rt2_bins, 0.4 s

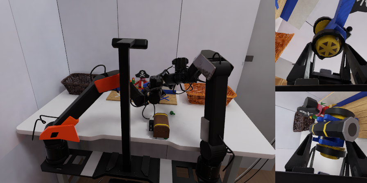R 402 -111 167, 68 63 -37, 10 -58 -81, 58. L 373 -100 151, 100 -4 -4, 6 64 76, 57. Camera -556 -117 520, 90 13 -41, 14 -99 1

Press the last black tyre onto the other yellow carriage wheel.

0 128 128 128 128 128 128 207 130 127 128 128 128 128 211
